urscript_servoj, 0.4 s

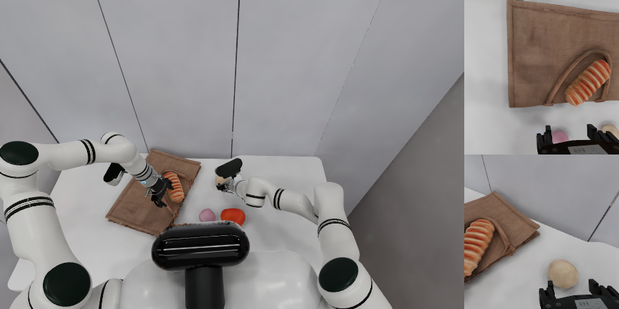R joints 59 101 -150 -65 25 38 56, 506 -43 82, 61 25 -75, 47 -88 9, 59. L joints -75 -59 -15 -81 -113 48 68, 389 174 176, 12 -21 -97, 94 -29 18, 58. Camera -95 -26 1018, 62 -3 -78, -2 -100 3
servoj([1.0368, 1.7661, -2.6094, -1.1351, 0.4448, 0.6647, 0.9755]) # right
rq_move(3) # right
servoj([-1.3012, -1.0268, -0.2550, -1.4136, -1.9742, 0.8385, 1.1847]) # left
rq_move(6) # left

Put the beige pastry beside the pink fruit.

servoj([1.1464, 1.9668, -2.6373, -0.6483, 0.6097, 0.4231, 0.8305]) # right
rq_move(0) # right
rq_move(1) # left
